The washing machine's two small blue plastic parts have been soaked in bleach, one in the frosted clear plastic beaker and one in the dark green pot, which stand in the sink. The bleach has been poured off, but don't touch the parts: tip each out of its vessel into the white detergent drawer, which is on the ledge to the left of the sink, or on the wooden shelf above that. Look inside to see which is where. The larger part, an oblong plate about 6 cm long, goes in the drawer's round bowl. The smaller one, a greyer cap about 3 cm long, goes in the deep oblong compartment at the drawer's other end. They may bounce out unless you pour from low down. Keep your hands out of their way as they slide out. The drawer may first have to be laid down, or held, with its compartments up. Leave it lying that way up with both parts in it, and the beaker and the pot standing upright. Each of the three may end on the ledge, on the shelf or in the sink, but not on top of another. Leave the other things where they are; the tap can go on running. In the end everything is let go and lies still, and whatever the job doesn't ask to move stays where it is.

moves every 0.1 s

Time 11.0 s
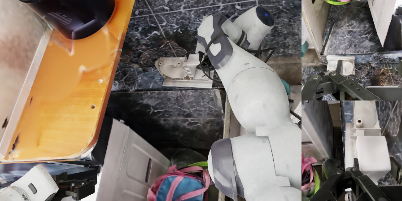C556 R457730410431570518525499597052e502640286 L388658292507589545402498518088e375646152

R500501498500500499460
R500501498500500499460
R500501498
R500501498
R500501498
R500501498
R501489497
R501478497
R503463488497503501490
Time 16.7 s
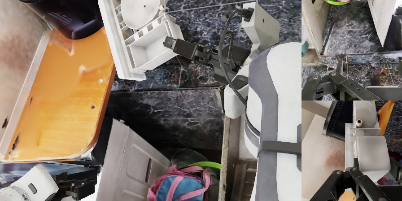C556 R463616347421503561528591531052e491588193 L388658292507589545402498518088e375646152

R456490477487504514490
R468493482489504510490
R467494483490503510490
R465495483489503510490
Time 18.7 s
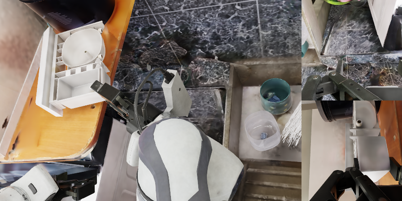C556 R420619330424494564493600500052e490592179 L388658292507589545402498518088e375646152

R495511500
R495511500e507496507
R495511500e507496508
R495510501
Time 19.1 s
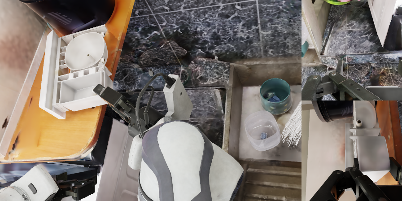C556 R420622330424495565493600500052e490592179 L388658292507589545402498518088e375646152

R496510502
R496510502
R496508502
R495506502
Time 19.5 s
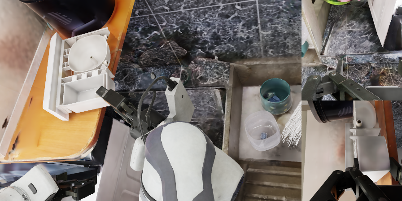C556 R420625330425496565494600500052e490592180 L388658292507589545402498518088e375646152

R495503502
R495501501
R495500501
R495500501
R496500501
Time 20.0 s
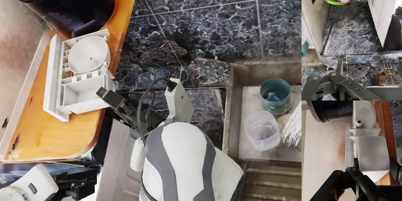C556 R419626330424496565494600499052e491592180 L388658292507589545402498518088e375646152

R497500502
R498499503
R499498503
R499497503
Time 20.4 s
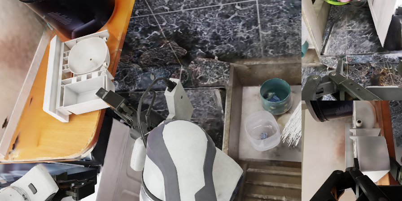C556 R419626330424496565493600499052e492591181 L388658292507589545402498518088e375646152

R499497502
R500498501
hold
hold
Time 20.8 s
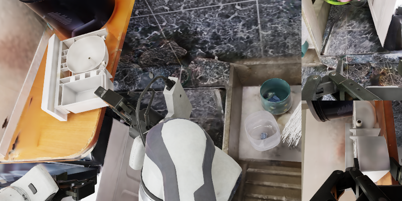C556 R419625330424495564493600499052e492591182 L388658292507589545402498518088e375646152

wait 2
R501503500500500498490
R501504500
R501506500500500497490
R500507500500500496490
R500506500500500496490
R499505499500499497490
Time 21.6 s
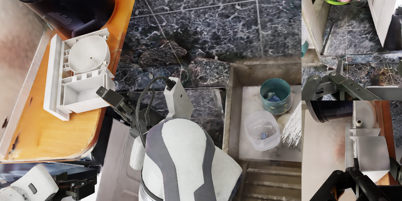C556 R419626331424496565495600500052e492591182 L388658292507589545402498518088e375646152

R499504499
R498504499
R498504498
R499503499
R499502499
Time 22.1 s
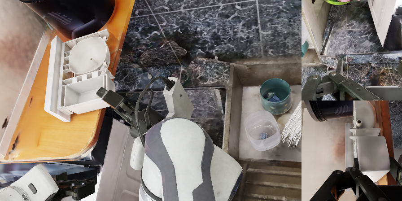C556 R419627331424497565496600500052e492591182 L388658292507589545402498518088e375646152

hold
hold
hold
hold
R500501500499500500520
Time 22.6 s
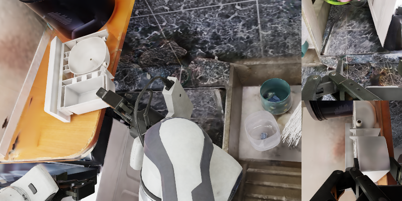C556 R419627330423497564497600500052e492591182 L388658292507589545402498518088e375646152

R500501500499500500520
R500501500499500500520
R500501500499500500512
hold
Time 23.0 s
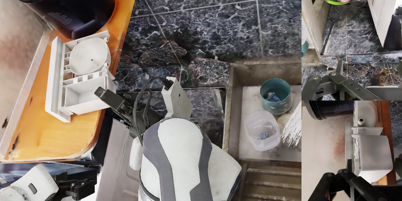C556 R418627330423498564497600500071e492591182 L388658292507589545402498518088e375646152

hold
hold
hold
hold
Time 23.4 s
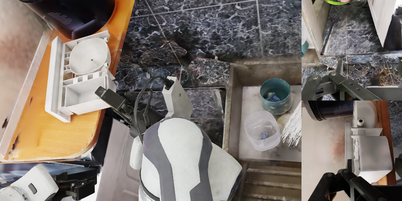C556 R418627331423498564497600500071e491591182 L388658292507589545402498518088e375646152

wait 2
R510500491
R519501484
R528501476
R534501468
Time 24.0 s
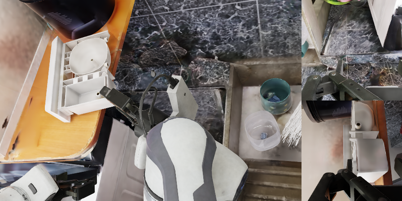C556 R422628330424500565499600498071e492592181 L388658292507589545402498518088e375646152

R532513471501496495500
R527526475500491490500
R518523481500492492500
R512529492500490491500
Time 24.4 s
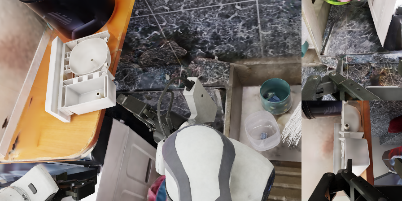C556 R430634326421508560509600498071e494593177 L388658292507589545402498518088e375646152

R509535499500488489500e508491522
R506533502499489490500e507490525
R507538509498489489500
R505541513499487487500
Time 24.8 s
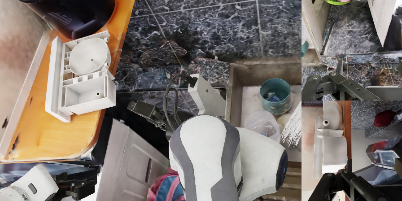C556 R433644326417521552523597497071e495591182 L388658292507589545402498518088e375646152

R503533513500488488500
R504534516500488488500
R506537517501486486500
R504532513501487489500
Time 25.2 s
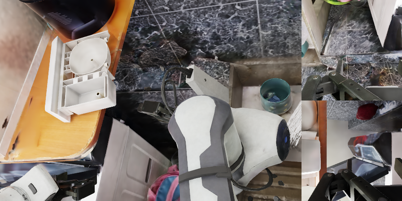C556 R436655329417536542538592497071e494588192 L388658292507589545402498518088e375646152

R506534514501486488500
R507538513501485487500
R505532511502487489500
R506535511501486489500
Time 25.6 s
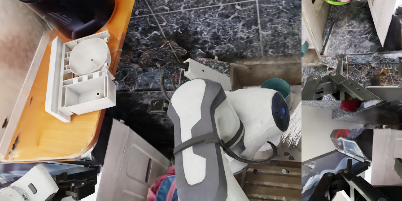C556 R439666333419549533551586500071e494587203 L388658292507589545402498518088e375646152

R508538510501484487500
R506533508501486489500
R508535508501485489500
R509538507500484488500
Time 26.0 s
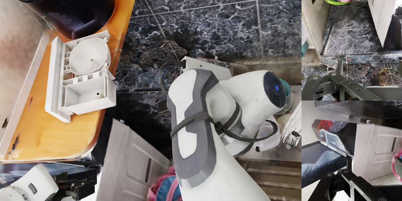C556 R443677335424561523563577506071e495586213 L388658292507589545402498518088e375646152

R508534505500485489500
R510536504500485489500
R512538503500484488500
R511534501500485490500
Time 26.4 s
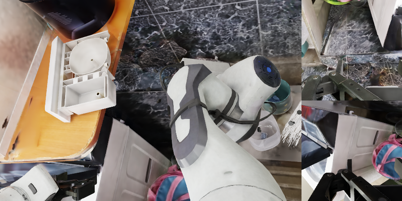C556 R448687337432572513573567512071e496587221 L388658292507589545402498518088e375646152

R513536501500484489500
R516539500499483489500
R514536500499484490500
R516537500499484490500
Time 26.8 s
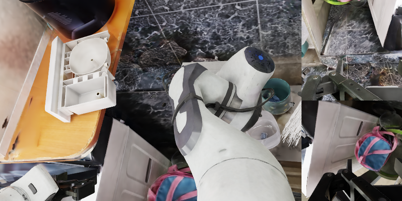C556 R455698337441581503580557520071e496589229 L388658292507589545402498518088e375646152

R518539500499483489500
R517535500500484490500
R518536501500483489500
R521538502500482489500
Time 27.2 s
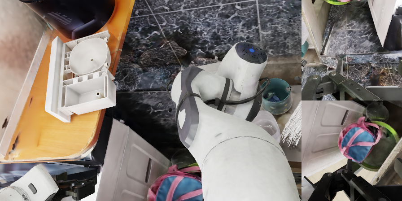C556 R461707337452587496583547528071e497591236 L388658292507589545402498518088e375646152

R518534501500484490500
R520537502499483490500
R522539501499482489500
R519535501499483490500
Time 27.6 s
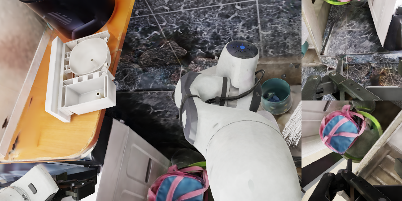C556 R470718338467594489585535541071e498594243 L388658292507589545402498518088e375646152

R519537501499483490500
R520538501499482489500
R517534501499483490500
R519536501499482490500
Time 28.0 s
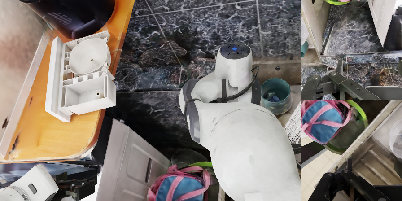C556 R478727339481597485582524551071e499597250 L388658292507589545402498518088e375646152

R521538501499481489500
R518534500499483490500
R519536500499482489500
R520537500498482489500
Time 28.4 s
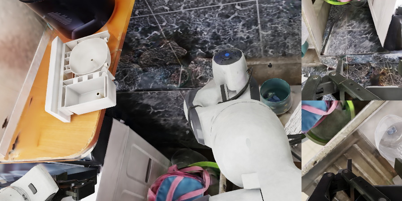C556 R486737341496599484577514563071e498601256 L388658292507589545402498518088e375646152

R519535500498483489500
R514534500498486492500
R509531499498489494500
R506527498498491496500
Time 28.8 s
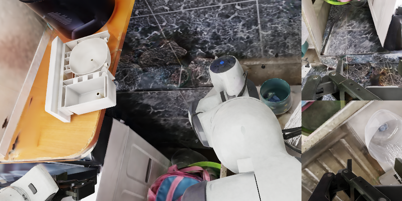C556 R491745342506598484570507571071e497605261 L388658292507589545402498518088e375646152

R504523498498492496500
R503519497498493497500
R502516497498494497500
R502514496498495498500
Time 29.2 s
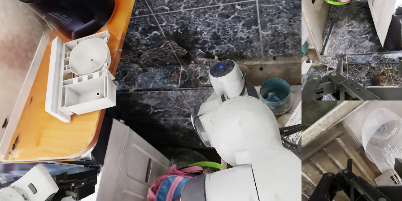C556 R493750342509598483568506573071e497607264 L388658292507589545402498518088e375646152

R502513496498495498500
R502513496498495498500
R501513496499495498500
R500511496499495498500
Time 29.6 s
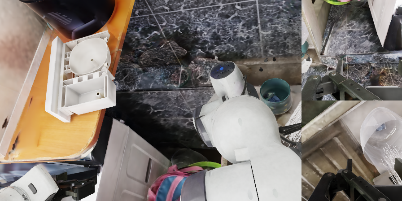C556 R494753342511598484567505574071e496609265 L388658292507589545402498518088e375646152

R499509495498496498500
R498506495498497499500
R498504495498497499500
R498504495498497499500
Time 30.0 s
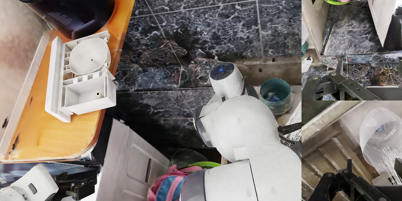C556 R494753343511598484566505575071e496609266 L388658292507589545402498518088e375646152

R498504494498497499500
R498504494498497499500
R499503495
R500501496
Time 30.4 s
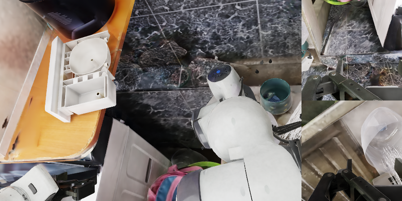C556 R493755342513598483565504576071e494610266 L388658292507589545402498518088e375646152

R501500497
R502498498
R501498498
R500498498
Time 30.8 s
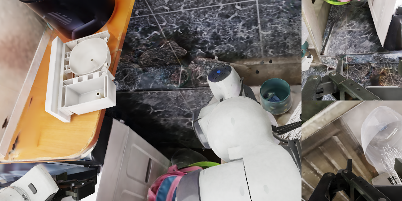C556 R494755342513598483564505577071e494610267 L388658292507589545402498518088e375646152

R499498498
R499498499
R499498499
R499498499
R499498499
R499498499
R499506499500500501467
R499514498500500501467
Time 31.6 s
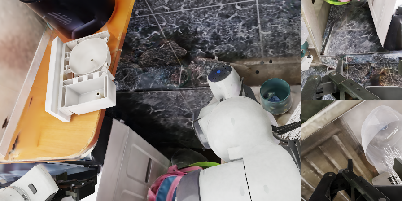C556 R494755341513598483564505577061e494610267 L388658292507589545402498518088e375646152

R500522498500500501469
R500530498500500501487
R500528500
R500528502
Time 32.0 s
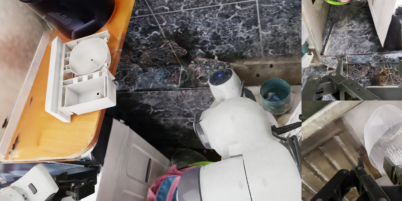C556 R494760339513597481564506577038e494612269 L388658292507589545402498518088e375646152

R500526505
R500524506
R501519507
R501518508
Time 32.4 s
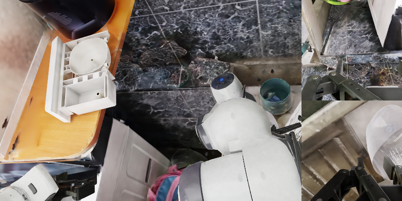C556 R494764339513597481564507577038e494614271 L388658292507589545402498518088e375646152

R501517509
R500518509
R500519508
R500520508
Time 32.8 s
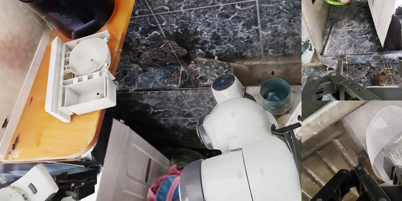C556 R494766339513597481564507577038e494615272 L388658292507589545402498518088e375646152

R500518508
R500515508
R500512508
R500510508
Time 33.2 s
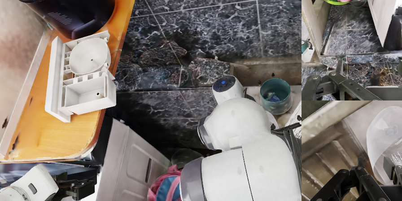C556 R494769339512597481564507577038e494617273 L388658292507589545402498518088e375646152

R501509508
R501508507
R500507504
R499504502
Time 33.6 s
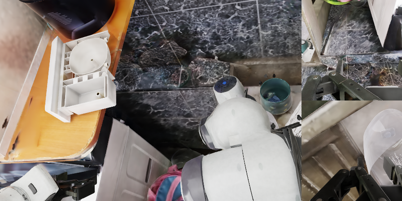C556 R494771341512598482564506577038e494619274 L388658292507589545402498518088e375646152

hold
hold
R500498500
R500498499
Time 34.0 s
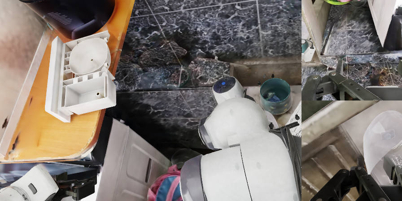C556 R494771341513598483563506577038e493619275 L388658292507589545402498518088e375646152

R501498499
R500498499
R500498499
R500498499
R500498499
R500498499
R500498499500501500462
R500498499500500500462
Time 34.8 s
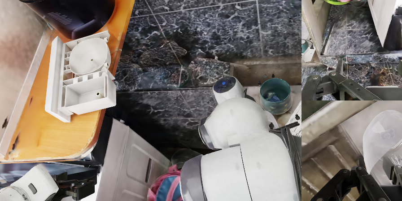C556 R494771341513598483564505577028e493619275 L388658292507589545402498518088e375646152

R500498499500500500464
R500498499500500500481
R500498498500500500495
R500499498500500500495
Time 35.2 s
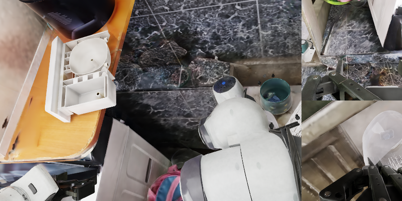C556 R494771341513598483564505577005e493618274 L388658292507589545402498518088e375646152

R500499498500500500495
R500499498
R500499498
R500499498
R500499498
R500486498
R500473498
R500455498
R499441497
R496428495499501502496
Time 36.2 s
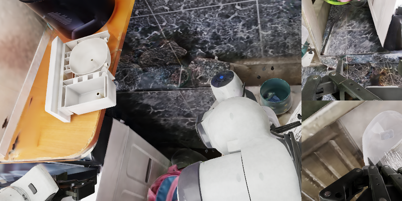C556 R494760342513598483565504576005e494613269 L388658292507589545402498518088e375646152

R493421492498501504495
R489418490497501507496
R487418489497501509496
R485420488497501511496
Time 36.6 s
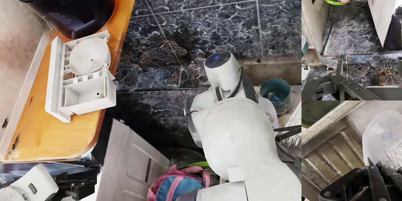C556 R491736340508598481568509573005e495601256 L388658292507589545402498518088e375646152

R485422488496501512496
R484424487496502514496
R483424489496503515496
R483423492497503515496
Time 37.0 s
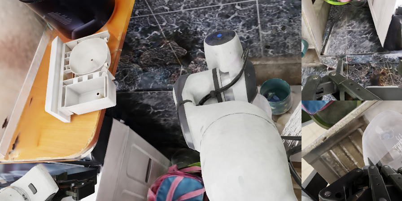C556 R486713334496597476570520568005e496594243 L388658292507589545402498518088e375646152

R482422496498503515496
R482421498499502516496
R482421499499502516496
R483421499500502516496
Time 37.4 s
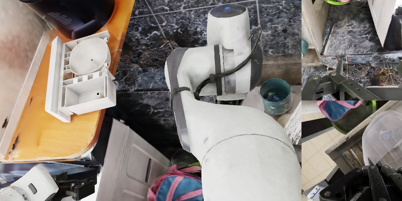C556 R481690331481595474571531564005e498590233 L388658292507589545402498518088e375646152

R483420500501502516496
R484420501502502516496
R485419501502502516496
R486419502503502516496
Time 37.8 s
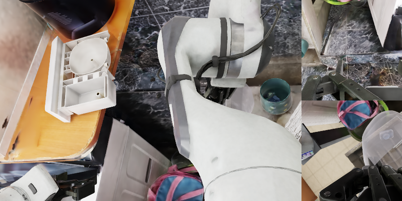C556 R475667328466591476568541560005e499588226 L388658292507589545402498518088e375646152

R487418503504502516496
R487418504506502516496
R488418504507502516496
R488417504508502516496
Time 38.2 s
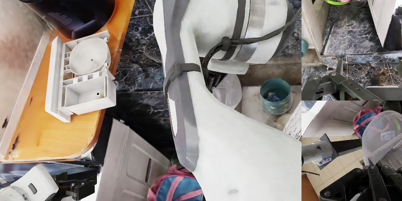C556 R470644326452586481563549561005e499587220 L388658292507589545402498518088e375646152

R489417504509502516496
R489416506511503515496
R490416507512503515496
R488416507513503516496
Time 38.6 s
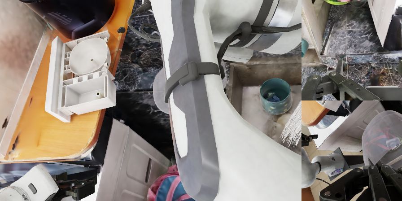C556 R466620325438578492556551565005e500586214 L388658292507589545402498518088e375646152

R486416507514502516496
R480419507512502518496
R473422507510501519496
R463429507507499520496
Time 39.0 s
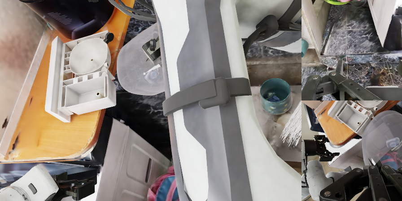C556 R459597324425566502548553570005e500586210 L388658292507589545402498518088e375646152

R455435508504498521496
R452449509500497520496
R451460509498496517496
R452468512497496516496
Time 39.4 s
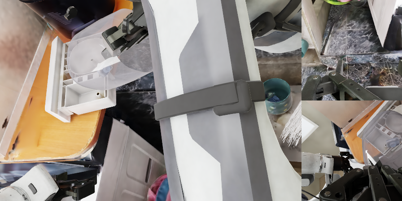C556 R445582322413550499534561572005e500586210 L388658292507589545402498518088e375646152

R464477516497497512496
R463482518496497512496
R460483518495497512496
R454482518493497514496
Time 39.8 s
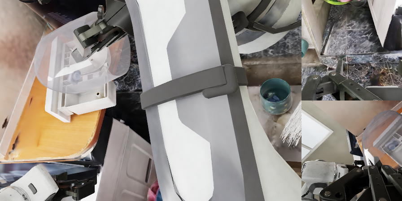C556 R434577321408539493523568569005e499586212 L388658292507589545402498518088e375646152

R462486518495497511496
R460488517494497512496
R458489516493496512496
R453489516491496514496
